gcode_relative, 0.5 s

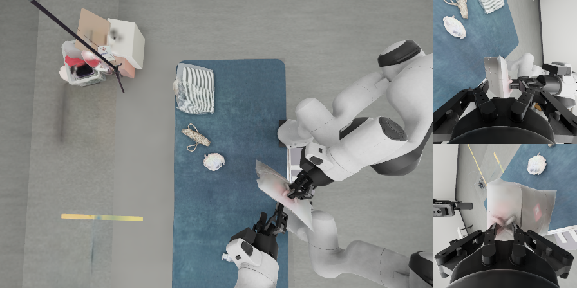R 174 17 456, 36 57 -74, -41 -61 -68, 35. L 268 74 508, -40 -57 -72, -40 -59 70, 75. Camera 449 -99 1078, 0 -7 -100, -100 -3 0

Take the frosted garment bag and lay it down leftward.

T1 G91 G1 X-0.2 Y0.1 Z-0.3 A0.0 B0.2 C0.1 S24.4
T2 G91 G1 X-0.5 Y0.5 Z-0.5 A-0.3 B0.2 C-0.2 S75.0
